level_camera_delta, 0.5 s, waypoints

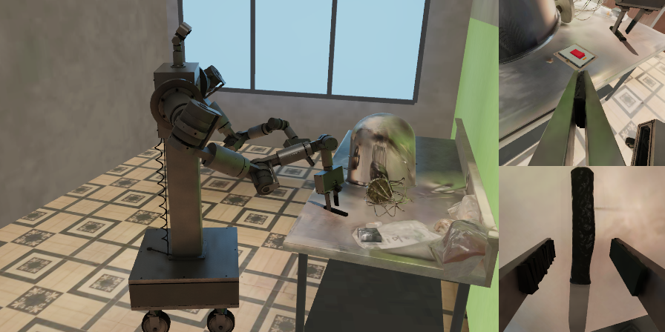R 375 860 1841, 16 98 -14, -67 0 -74, 55. L 326 793 2212, 44 49 -76, -82 -14 -56, 0. Base. Camera 891, 0 34 94, 100 0 0

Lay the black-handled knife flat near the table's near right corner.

R502513498500500500445 L500500500500500500501 B500500500
